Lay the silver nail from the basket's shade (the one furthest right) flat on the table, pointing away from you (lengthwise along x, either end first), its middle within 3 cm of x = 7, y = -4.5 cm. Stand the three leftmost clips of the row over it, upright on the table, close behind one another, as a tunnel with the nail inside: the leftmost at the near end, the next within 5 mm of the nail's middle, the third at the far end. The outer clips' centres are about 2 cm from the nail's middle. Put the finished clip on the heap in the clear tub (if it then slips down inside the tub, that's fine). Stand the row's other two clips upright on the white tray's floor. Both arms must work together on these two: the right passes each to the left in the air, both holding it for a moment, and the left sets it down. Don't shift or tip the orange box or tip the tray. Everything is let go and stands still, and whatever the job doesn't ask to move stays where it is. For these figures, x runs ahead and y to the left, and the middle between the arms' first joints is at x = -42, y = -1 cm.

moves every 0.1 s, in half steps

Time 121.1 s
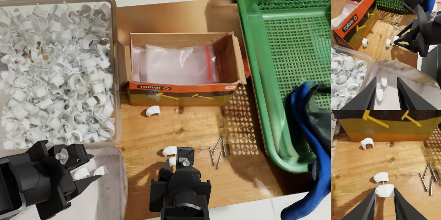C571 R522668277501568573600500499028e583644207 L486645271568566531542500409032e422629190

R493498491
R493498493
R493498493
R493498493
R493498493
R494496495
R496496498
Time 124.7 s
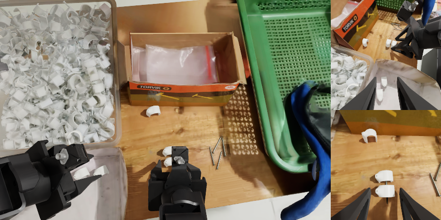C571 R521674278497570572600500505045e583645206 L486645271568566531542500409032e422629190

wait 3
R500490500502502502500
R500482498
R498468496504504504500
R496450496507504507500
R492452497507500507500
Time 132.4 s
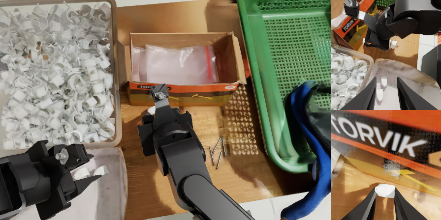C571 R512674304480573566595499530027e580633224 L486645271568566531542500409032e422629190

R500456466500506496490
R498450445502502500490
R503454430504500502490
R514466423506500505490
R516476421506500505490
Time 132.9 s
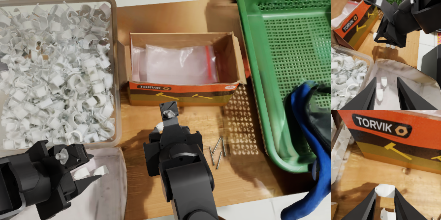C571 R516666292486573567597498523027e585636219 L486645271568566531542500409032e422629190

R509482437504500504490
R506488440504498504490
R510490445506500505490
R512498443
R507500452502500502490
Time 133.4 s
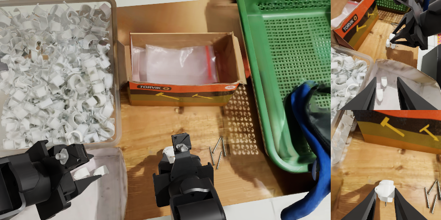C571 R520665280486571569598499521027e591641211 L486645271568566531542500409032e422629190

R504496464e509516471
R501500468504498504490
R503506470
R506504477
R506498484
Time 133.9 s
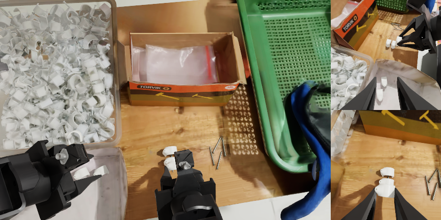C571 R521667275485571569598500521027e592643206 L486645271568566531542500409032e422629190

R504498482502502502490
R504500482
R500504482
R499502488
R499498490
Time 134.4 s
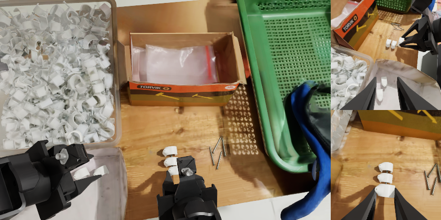C571 R522668273486570570598500519027e593644204 L486645271568566531542500409032e422629190

R499494494
R499496494
R499494494
R499494494
R501496494
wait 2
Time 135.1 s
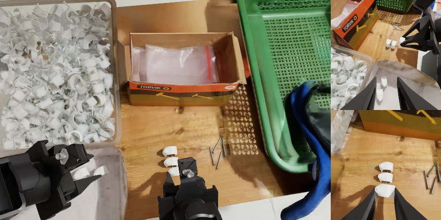C571 R522667272485570570598501520027e593644204 L486645271568566531542500409032e422629190

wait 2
R500508500
R500518502498498498490
R500526500496496496490
R500526502496496496490
R504530504494498495490
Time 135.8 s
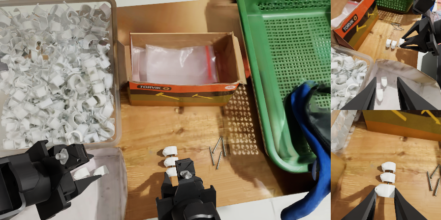C571 R521669272483570570597501522027e593644204 L486645271568566531542500409032e422629190

R506526503
R506522505
R504524504
R504526504
R504526502494500495490
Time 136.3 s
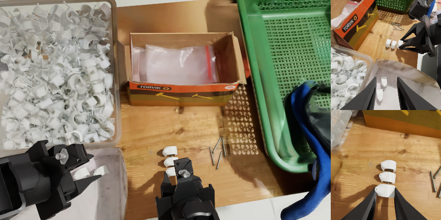C571 R521672273483570569597500523027e593644204 L486645271568566531542500409032e422629190

R502520500
R502514502
R502512502
R500512502
R500512502
R500512502
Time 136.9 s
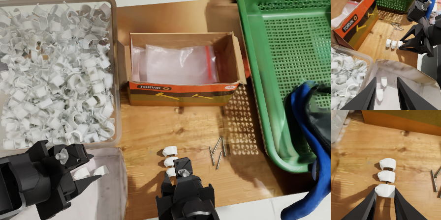C571 R522673273484571569597499523027e593644203 L486645271568566531542500409032e422629190

R500506502
hold
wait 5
R498502502
R498504502500498502490
R498504504
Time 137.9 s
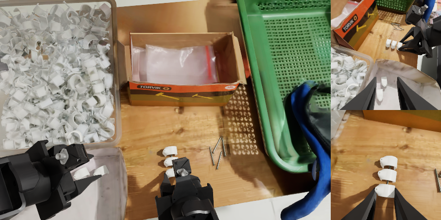C571 R521675273484572567597500524027e593644203 L486645271568566531542500409032e422629190

R499502506
R502502504
R502502502
R502502502500500500520
R502502502500500500520
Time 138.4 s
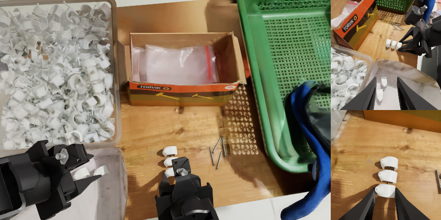C571 R521675273483572568597500525037e593644203 L486645271568566531542500409032e422629190

R502502502500500500515
hold
hold
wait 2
R500490500502502500500
R500482498502502502500
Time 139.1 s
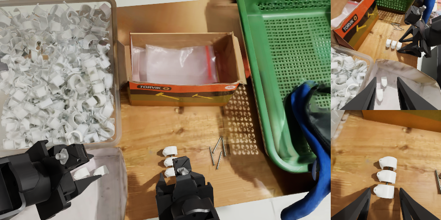C571 R522675273484572568597500524045e593644203 L486645271568566531542500409032e422629190

R498464496506504505500
R498450496507504507500
R491450493507502507500
R492460495508502505500
R495470489
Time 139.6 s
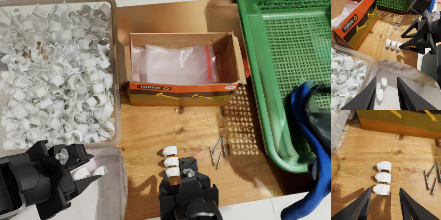C571 R523669273486570570598500519045e594644203 L486645271568566531542500409032e422629190

R501470486
R511456473
R526446460
R529442453
R525444450502496504500
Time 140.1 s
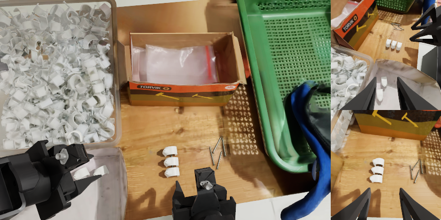C571 R528660267486570570598501518045e599643203 L486645271568566531542500409032e422629190

R514454463502494504500
R509466475504496504500
R504482484
R497492486
R499496490
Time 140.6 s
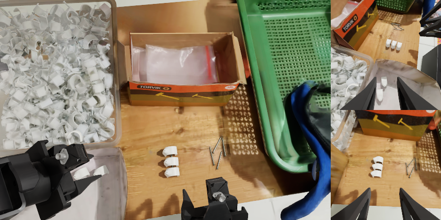C571 R530655263484569571598502519045e602643202 L486645271568566531542500409032e422629190

R499496492
R499494492
R499496492
R499496492
R500498496
hold
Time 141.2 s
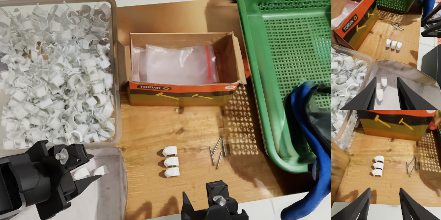C571 R530655262484568571598502520045e602643201 L486645271568566531542500409032e422629190

hold
hold
hold
hold
hold
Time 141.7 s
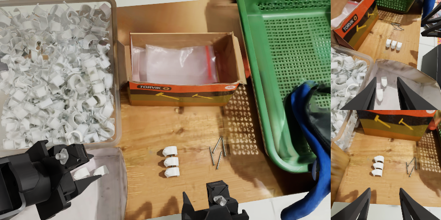C571 R530654262484568571598502520045e602643201 L486645271568566531542500409032e422629190

hold
hold
hold
hold
hold
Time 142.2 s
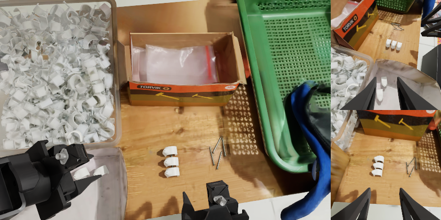C571 R530654262484568571598502520045e602643201 L486645271568566531542500409032e422629190

hold
hold
hold
hold
hold
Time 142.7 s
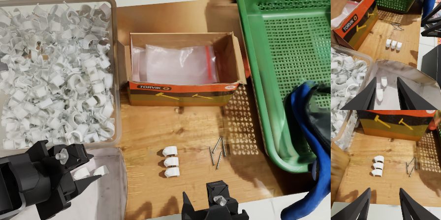C571 R530654262484568571598502520045e602643201 L486645271568566531542500409032e422629190

done
